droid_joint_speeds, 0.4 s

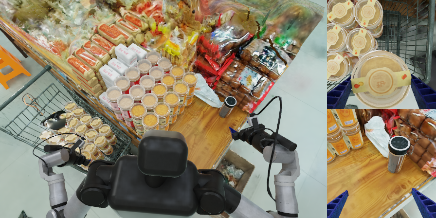R joints 39 -67 -57 -123 -107 57 -114, 342 -411 239, 74 32 -59, 39 -92 -1, 103. L joints 29 34 41 -117 65 86 134, 171 468 -14, 33 -14 -93, -40 -92 0, 88. Camera -96 -38 1200, 46 3 -89, 8 -100 0

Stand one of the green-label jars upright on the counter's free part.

[0.00, 0.00, 0.00, 0.00, 0.00, 0.00, 0.00, 0.00, -0.09, 0.39, -0.17, -0.45, 0.30, 0.19, -0.13, 0.54]
